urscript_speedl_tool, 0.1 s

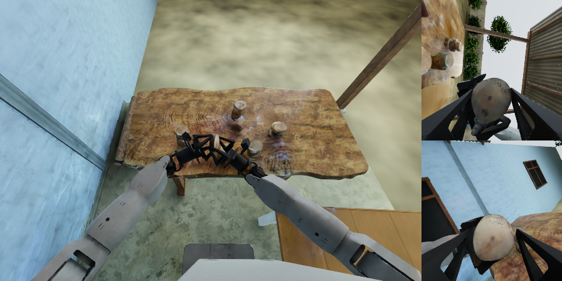R 20 607 361, -77 -33 55, 36 48 80, 89. L 7 611 371, 89 -19 42, -25 -97 8, 70. Head 0 58. Camera 849, 0 85 53, 100 0 0

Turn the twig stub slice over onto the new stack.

speedl(in_tool([0.000, -0.003, 0.003, 0.00, 0.00, 0.00]), a=5) # right
rq_move(9) # right
speedl(in_tool([0.000, 0.000, 0.000, 0.00, 0.00, 0.00]), a=5) # left
rq_move(171) # left
set_head([0.00, 0.00])
